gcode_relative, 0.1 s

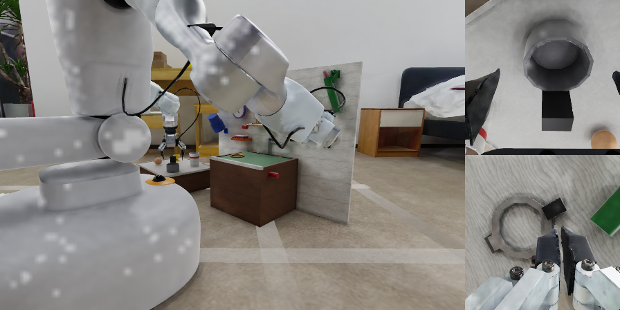R 622 -275 396, 91 42 0, 21 -45 87, 3. L 363 424 182, 14 23 -96, -87 49 -1, 90. Camera -212 -768 448, 62 76 -18, 77 -63 0

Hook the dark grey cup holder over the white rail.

T1 G91 G1 X0.0 Y0.0 Z0.0 A0.0 B0.0 C0.0 S3.1
T2 G91 G1 X1.6 Y1.4 Z-5.7 A0.0 B0.0 C0.0 S90.1
